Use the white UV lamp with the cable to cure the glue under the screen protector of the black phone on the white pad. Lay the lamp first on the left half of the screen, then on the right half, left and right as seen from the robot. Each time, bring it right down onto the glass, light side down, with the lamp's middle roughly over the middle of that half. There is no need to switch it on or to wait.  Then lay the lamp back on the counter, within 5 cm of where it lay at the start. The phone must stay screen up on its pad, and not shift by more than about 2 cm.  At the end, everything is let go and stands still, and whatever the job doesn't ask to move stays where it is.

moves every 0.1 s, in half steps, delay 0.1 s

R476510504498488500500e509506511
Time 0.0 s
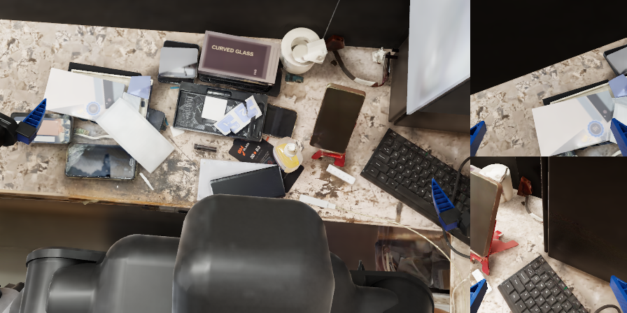C581 R608770287472559576593499536102e596726177 L403773324533557575591504458102e409757219

R419532512494456499500e532522541
R360554510489420495500e558536579
R339556494489396493500e571536607
R360548470491392489500e568526618
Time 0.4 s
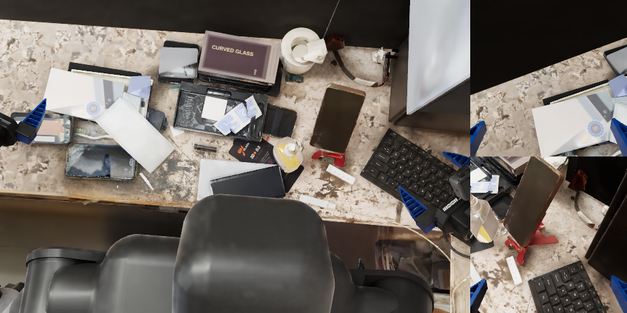C581 R588778287447564556572499569102e603730186 L403773324533557575591504458102e409757219

R407536459493406487500e555512605
R453520469495438490500e535504573
R485506487498474496500e515500533
hold
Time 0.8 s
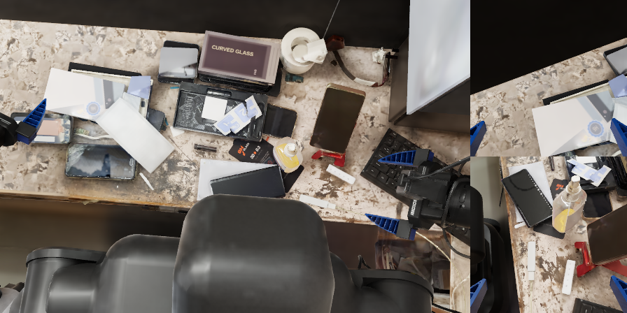C581 R572784280431570518525499597102e612733203 L403773324533557575591504458102e409757219

hold
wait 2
R498506498498500498500e500500502
R492522497494500497500e499506508
R483542494487500493500e497514514
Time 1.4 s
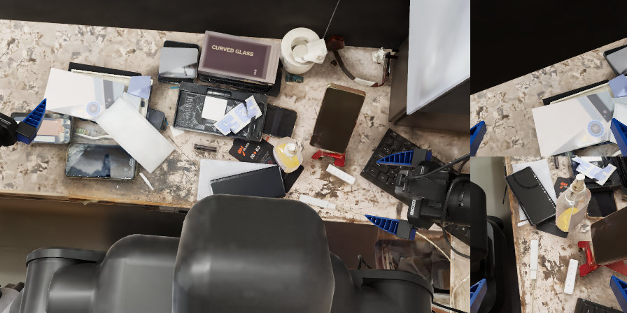C581 R571785280432571516523501597102e613733205 L403773324533557575591504458102e409757219

R473560491483502490500e496520522
R465572489480500486500e493524527
R458580486478498482500e491528535
R456582486480498478500e490530539
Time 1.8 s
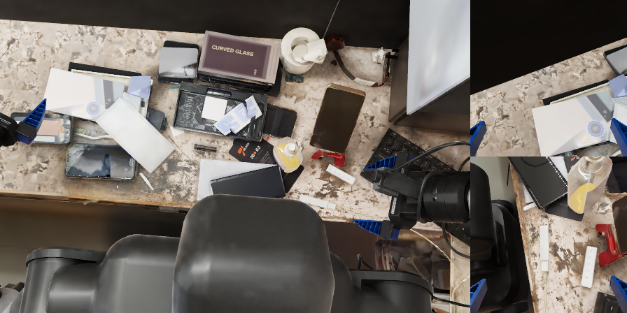C581 R567799277440579507526512596102e612737209 L403773324533557575591504458102e409757219

R452582485483496476500e488530541
R450578487487494475500e486530544
R451572493493494473500e484528546
R456564498497494472500e484526546
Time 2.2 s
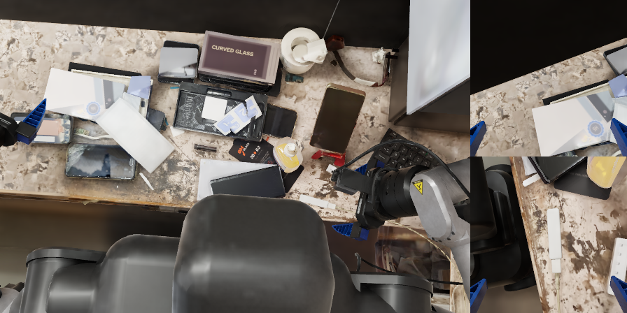C581 R560816275457590496528517594102e609742217 L403773324533557575591504458102e409757219

R456552500504492476500e484524544
R458542506508492477500e484520540
R459532508510494481500e486516538
R461524512511494485500e487512535
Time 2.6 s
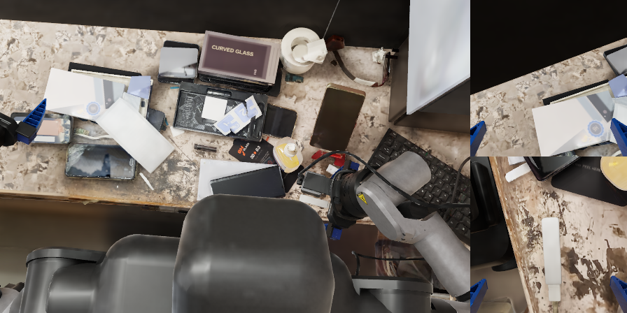C581 R554827276475597498528509596102e606746225 L403773324533557575591504458102e409757219

R467516511511494489500e489510527
R475510511509494493500e492508519
R482504504506496497500e495504511
R490500503e498502504
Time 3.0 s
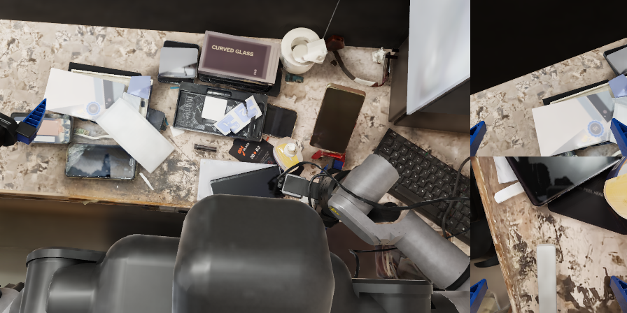C581 R549831278483599504525501597102e605748230 L403773324533557575591504458102e409757219

R494498503
R496498502
R496498502
R496498502
R496498500
hold
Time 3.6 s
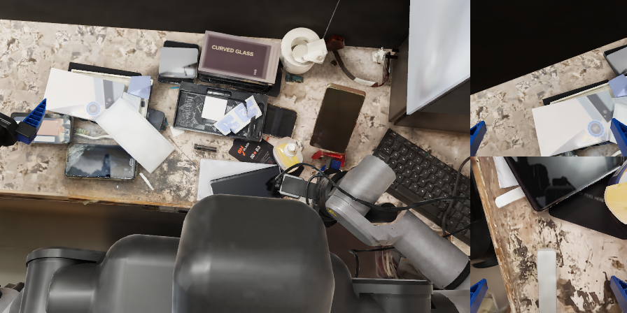C581 R548831278483598504525500597102e604748231 L403773324533557575591504458102e409757219

hold
R500504500500500500460
R500506500500500500460
R502510498500500498460
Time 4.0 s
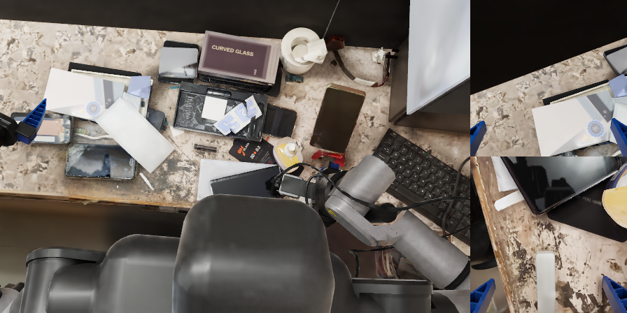C581 R548831278483598505525500597070e605748232 L403773324533557575591504458102e409757219

R502510498500500498469e514484523
R502510496498500500481e519480526
R508508499500496498493
R506508499
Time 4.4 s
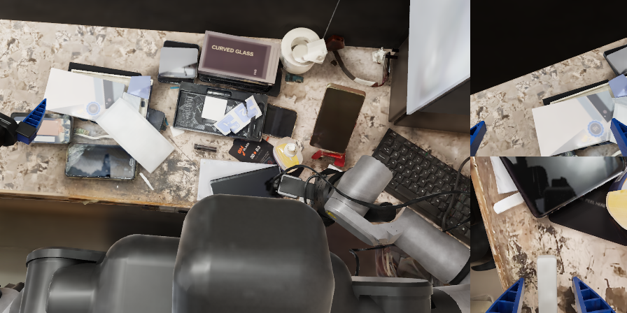C581 R548832278483598505525500597040e606746234 L403773324533557575591504458102e409757219

R504508500
R504508500e508488517
R502508500e510486521
R506508499
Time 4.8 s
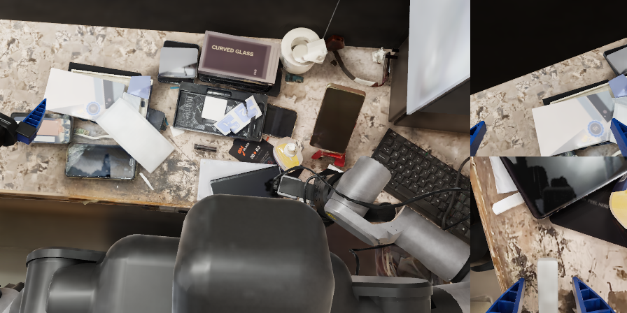C581 R547833278483598505524500597039e607746235 L403773324533557575591504458102e409757219

R500500500
hold
R500498500
hold
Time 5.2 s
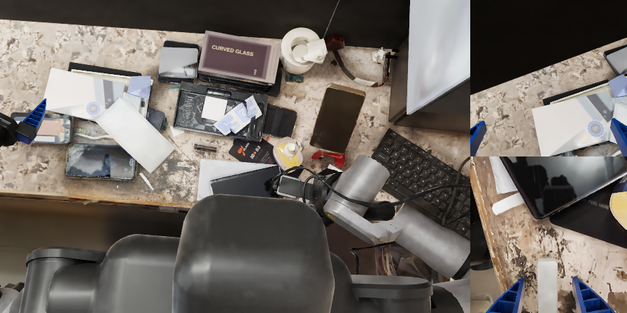C581 R547833278483598505524500597039e607745237 L403773324533557575591504458102e409757219

hold
R502498500500500502485
R502498500500500502485
R504498500500500500467
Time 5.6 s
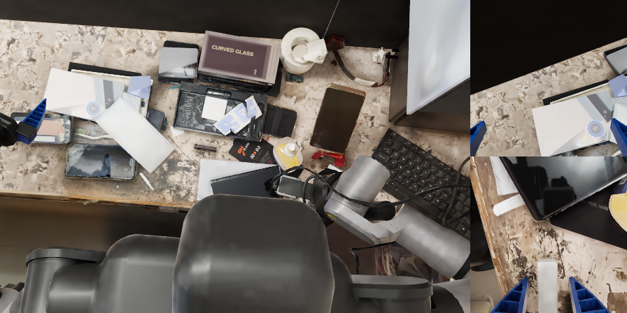C581 R547833278483598505524500597030e607745237 L403773324533557575591504458102e409757219

R500498498500498500475
R500500498500500500486
R500500500500500500486
R500500500500500500486e505494508
R500488498
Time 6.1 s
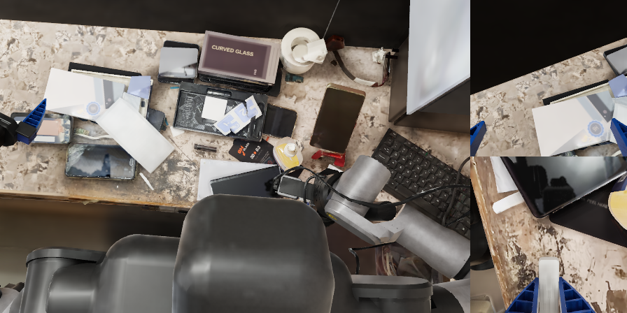C581 R547833278483598505524500597015e608744237 L403773324533557575591504458102e409757219

R502476500
R472452503502502500490
R444434508504504500490
R419428512506502503490e476504565
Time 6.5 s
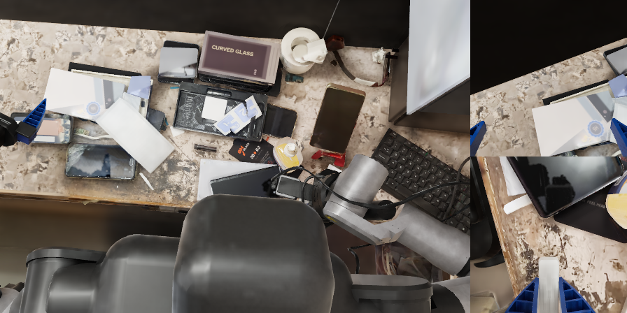C581 R545827277484599505526500597015e607743240 L403773324533557575591504458102e409757219

R419432510506502501490e470500579
R418436508506500499490
R412438509504502502490
R449462509
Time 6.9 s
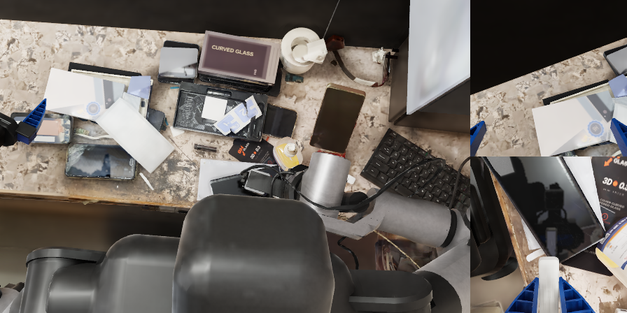C581 R526812278483598508531498595015e601743255 L403773324533557575591504458102e409757219

R485486510504494500490
hold
hold
hold
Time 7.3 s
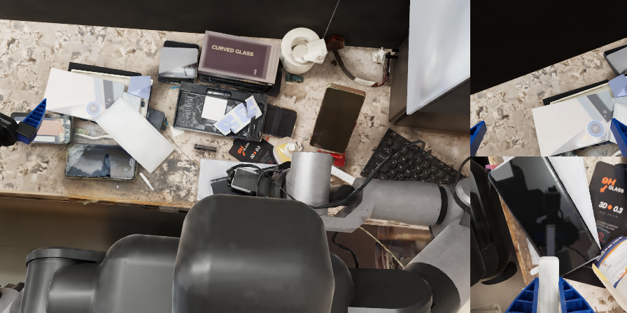C581 R525810279483598509529496596015e596741264 L403773324533557575591504458102e409757219

R488508503500502500490e490506503
R459530510500506500490e461524512
R423556518502508500490e426542520
R401570514502508500490e402548522
R394570509502504500490e393542519
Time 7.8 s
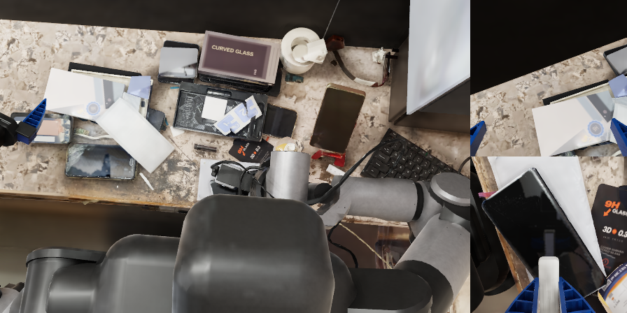C581 R514818282484598511533495594015e588745266 L403773324533557575591504458102e409757219

R408558503504502498490e403532512
R440536500506500497490e432518507
R474514499e470508503
R494504501
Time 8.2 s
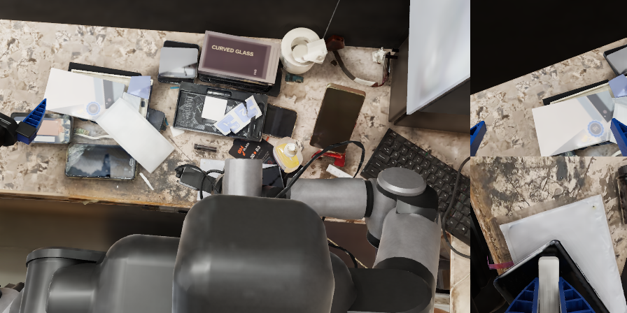C581 R499827283484598514534492594015e573751268 L403773324533557575591504458102e409757219

hold
hold
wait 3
R502504502498502498490
R502506502
